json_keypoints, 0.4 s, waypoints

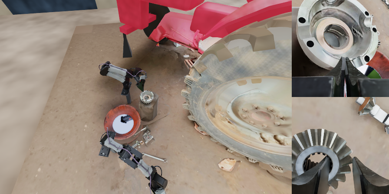R 447 -570 150, 25 -54 -81, -76 -62 18, 31. L 218 227 416, 68 -68 -28, -54 -72 44, 0. Camera 375 -549 1354, -10 59 -80, 99 16 0
{"right": {"points": [417.7, -505.2, 246.5, 466.9, -554.0, 145.3, 427.9, -585.7, 154.5]}, "left": {"points": [137.0, 308.5, 449.4, 212.7, 219.5, 420.4, 223.5, 233.8, 411.5]}}

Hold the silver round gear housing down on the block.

{"right": {"points": [403.7, -506.2, 183.7, 433.8, -558.8, 79.6, 418.9, -571.5, 83.7]}, "left": {"points": [131.4, 308.6, 440.2, 207.2, 222.1, 404.3, 217.0, 236.9, 395.0]}}
